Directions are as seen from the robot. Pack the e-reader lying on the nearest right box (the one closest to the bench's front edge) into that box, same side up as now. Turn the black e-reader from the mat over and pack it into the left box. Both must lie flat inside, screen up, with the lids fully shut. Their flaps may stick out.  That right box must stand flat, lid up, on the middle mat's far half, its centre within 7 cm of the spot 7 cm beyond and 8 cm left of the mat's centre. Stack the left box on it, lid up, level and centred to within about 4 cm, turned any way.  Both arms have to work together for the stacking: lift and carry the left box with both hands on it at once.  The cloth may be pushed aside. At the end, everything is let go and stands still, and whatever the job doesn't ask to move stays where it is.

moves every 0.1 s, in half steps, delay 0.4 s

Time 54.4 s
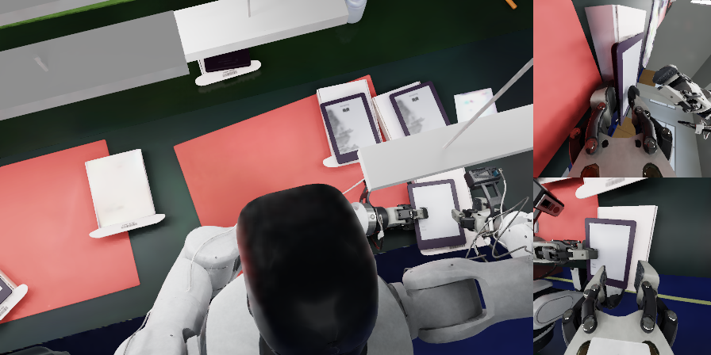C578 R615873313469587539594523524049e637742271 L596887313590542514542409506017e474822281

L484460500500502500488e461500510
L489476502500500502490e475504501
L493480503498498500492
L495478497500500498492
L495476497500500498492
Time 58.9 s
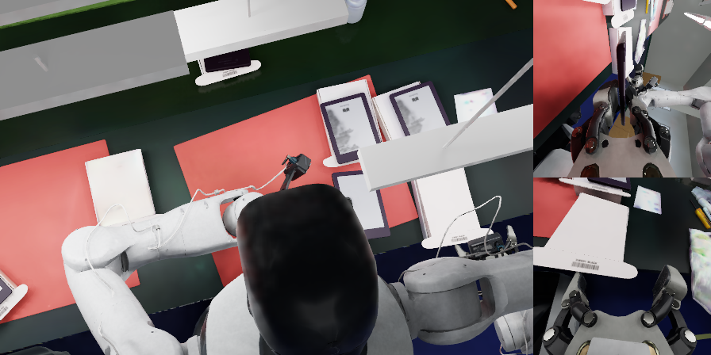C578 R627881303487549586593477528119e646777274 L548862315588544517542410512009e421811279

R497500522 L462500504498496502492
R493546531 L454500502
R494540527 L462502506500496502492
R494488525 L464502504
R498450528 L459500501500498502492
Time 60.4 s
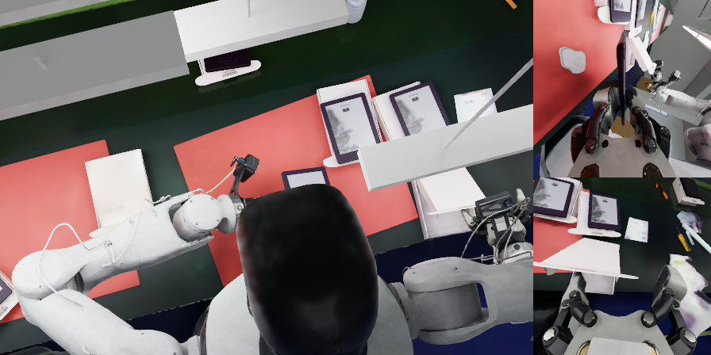C578 R625858320487553584594478528119e640747266 L522861316586547521543412518009e403802266

R491472549497500497500 L460500503500496502492
R491478557494500499500 L452500504498496502492
R488474571 L441500505497494503492
R488478571498498500500 L441500505
R489488567 L443500506500496502492
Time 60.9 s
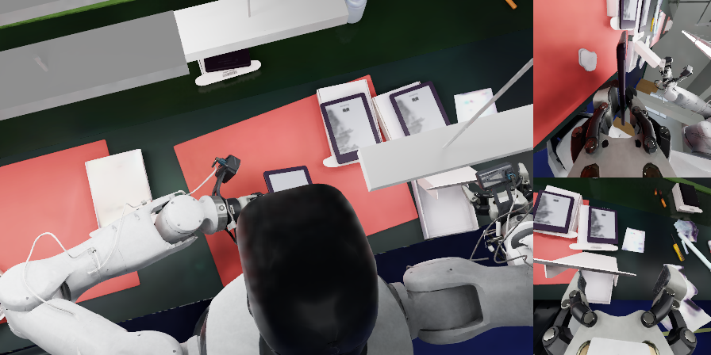C578 R623850331488558581593479529119e634736264 L512861316585547523544412520009e399798261

R490494563500500500500 L443500506498494502492
R491502557498500500500 L439502507497494503492
R491502557 L439502507497494503492
R501506506498500500496 L447500507
R508512455 L456500504
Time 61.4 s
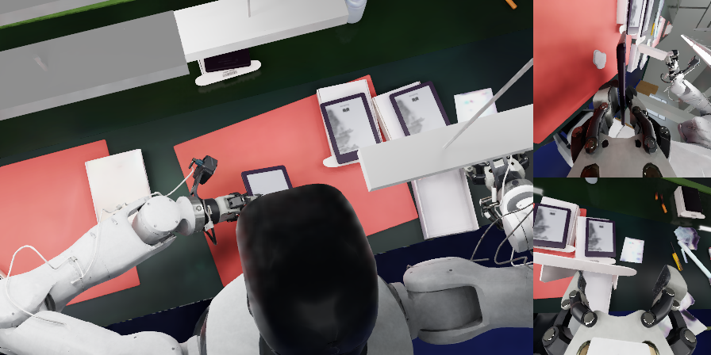C578 R621846346488561578593480530119e634735264 L500861316584549525544413523009e394794254

R515518425494504501500 L460500505500496502492
R509514449496504501500 L472502506
R508526457491504502481 L472502504
R509542451487506503481 L469500503498496502492
R511552441485508505487 L457502507498494502492
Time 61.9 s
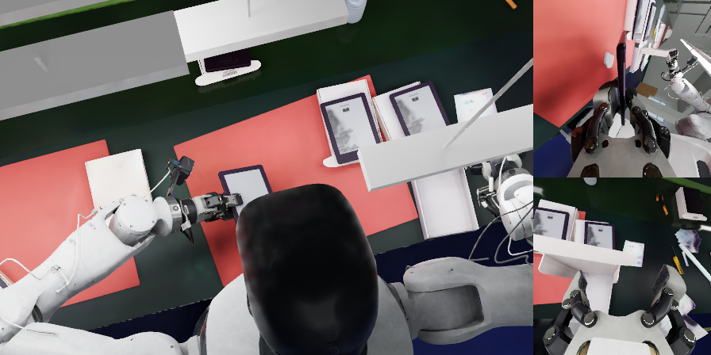C578 R621847348488562577593480530116e635737265 L488860317582550526544414525009e391790248

R505534460489506504500 L472500506
R507536461489506504480 L472500506
R509546451487506505480 L469500503500498502492
R511556441482508506487 L457500507499494504492
R508536463489506502500 L470500506
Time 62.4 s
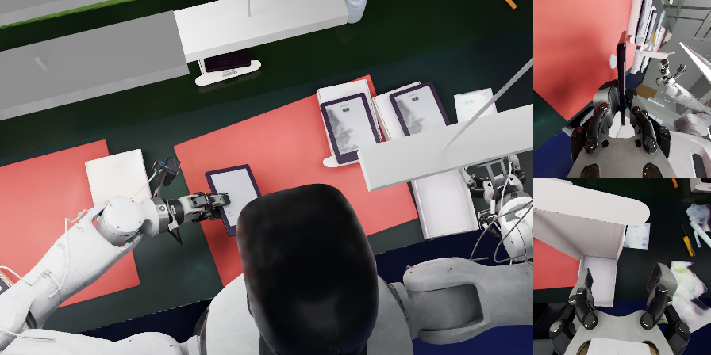C578 R623855336490568572595485527097e635737266 L481861317582551528544414527009e390788245

R508536463489506502479 L472498506
R511546451487508505480 L468498505498498500492
R512552445485508505487 L459500507498496502492
R509536461489506502500 L470500508
R507530469491504502479 L476498507
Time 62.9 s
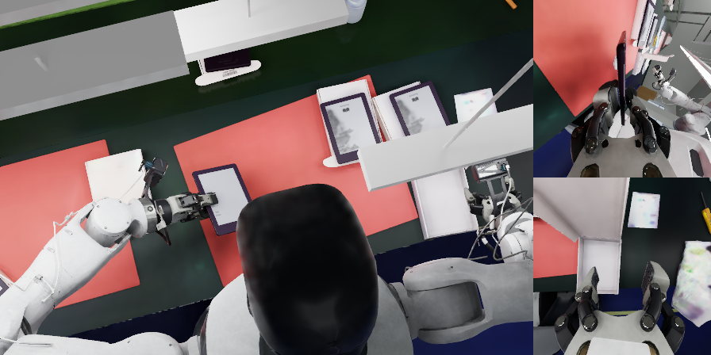C578 R624864326491575565597491524074e636740268 L475861317581552529544415529009e389786242

R509528469491504502480 L478498505500496500492
R508528471491506502487 L476500505
R505522477493504503500 L481500504
R504518480494502501500 L485500505
R506516483494502501500 L487500505
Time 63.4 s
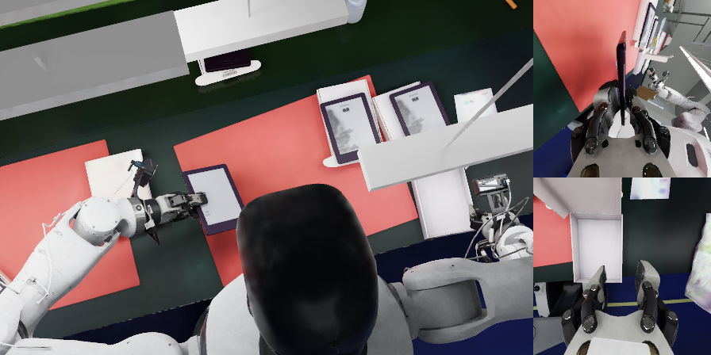C578 R626874316491581558598496519046e639744270 L469860318580552529544415530009e388785240

R505514485 L487498505
R505512485496502501500 L487498503
R503512486 L487498503500498502492
R503512486496502501500 L489498504
R503510488 L490498506
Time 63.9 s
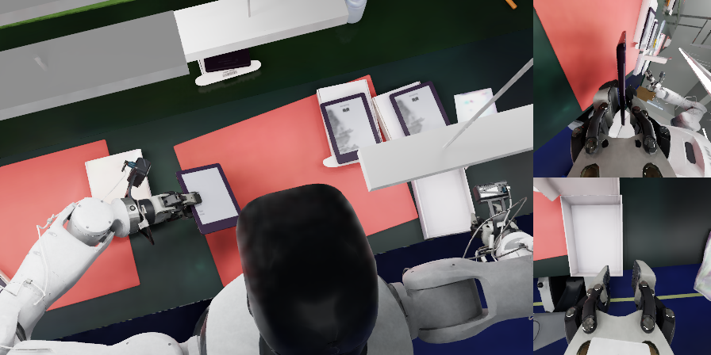C578 R627878312492583554599499517039e640746271 L466861318580552530544416531009e388785239

R504506493 L493500505
R503504495 L493500505
R503504497 L495500503
R503504497 L495500503
L495500503
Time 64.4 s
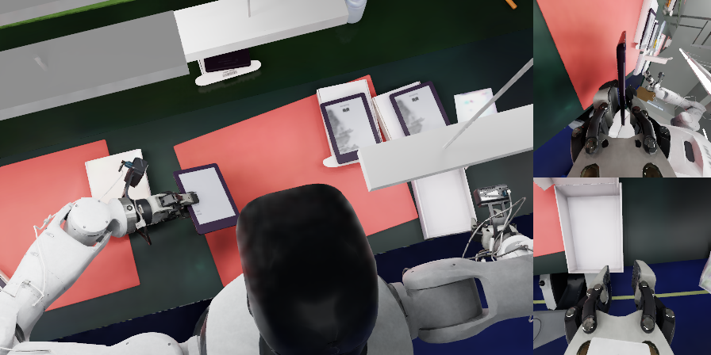C578 R627880309491585553599500516039e640748272 L465860318580553530544416531009e388784238

hold
hold
hold
hold
R498524518
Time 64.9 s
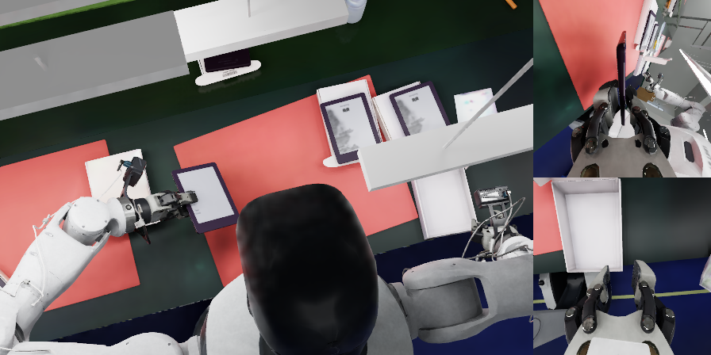C578 R628881309491585552599500516039e641749272 L464860318579553530544416531009e388784238

R496548536
R492550543
R493544541
R496544538502498498500
R497526524502498500461
R498508510502498500461
R499500504500500500474
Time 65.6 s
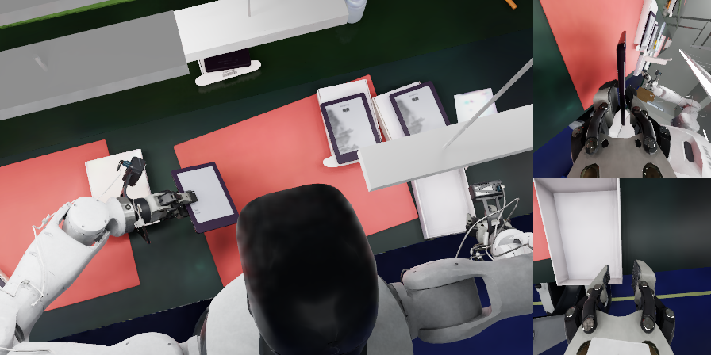C578 R627889314492585552599500516039e643756274 L464860318579553530544416531009e388784238

R499498504500500500494
R499498504
R499498504
R499498504
hold
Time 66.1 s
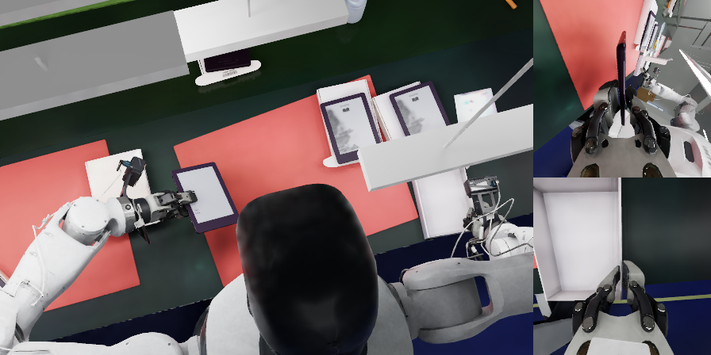C578 R627894317491585552599500516003e645762275 L464860318579553530544416531009e388784238

hold
R498468498
R497436493
R496420491
R496420491
R497454495
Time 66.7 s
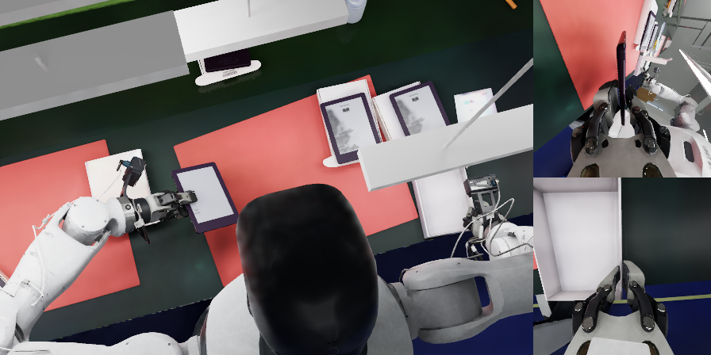C578 R626893317491585552599500516003e644760274 L464860318579553530544416531009e388784238

R500484500
hold
hold
hold
hold
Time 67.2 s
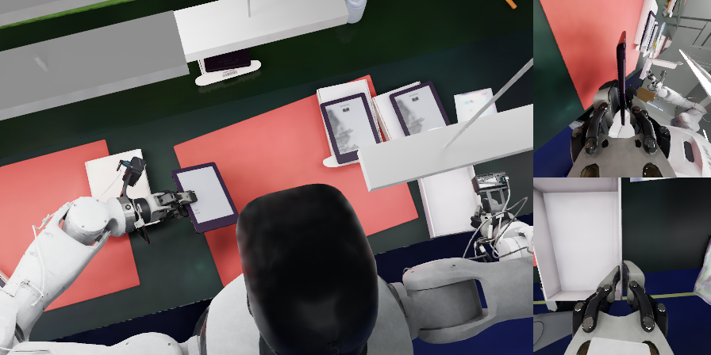C578 R626878316491585552599500516003e640746271 L464860318579553530544416531009e388784238

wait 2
R470500506500496500498
R440500513
R420500517502492502498
R448500511502494502498
R452500512500496500498
R441500516500494500498
R418498519502492502498
R450500511
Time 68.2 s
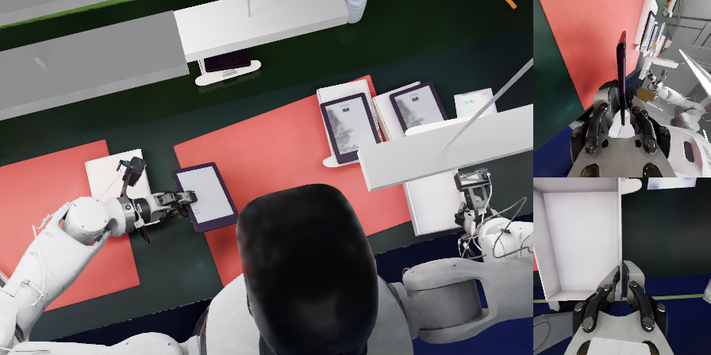C578 R616878318490585552598500520003e640748271 L464860318579553530544416531009e388784238

R448500511500494502498
R442500514500494500498
R420496519502492502498
R448498511
R448498513502496502498
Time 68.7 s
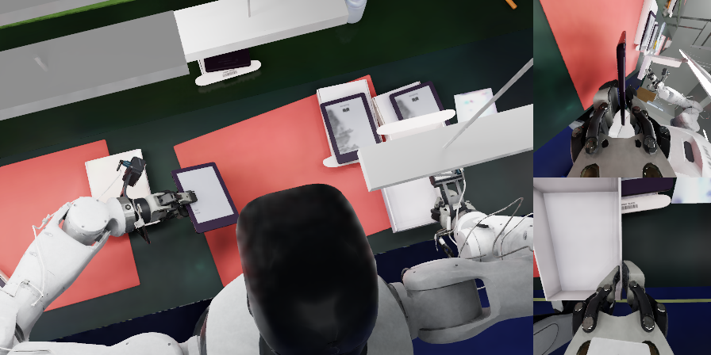C578 R603878321488585551597499523003e642753273 L464860318579553530544416531009e388784238

R441502516500496500498
R418498519501492504498
R448498513502494502498
R450498513
R441502517500496500498
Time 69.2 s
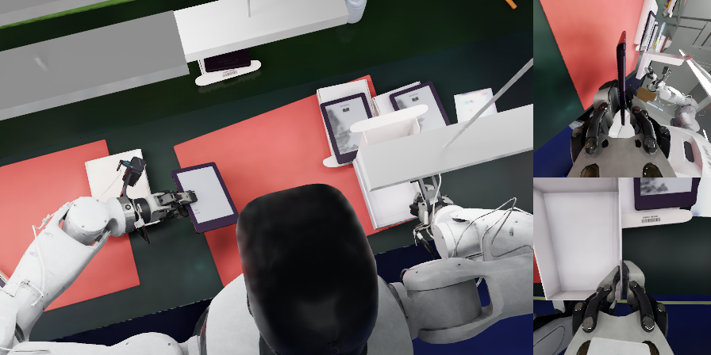C578 R590878324487585550596499527003e644762275 L464860318579553530544416531009e388784238

R419498521501492504498
R450498513
R451500516
R443502518500498498498
R421500523502494502498
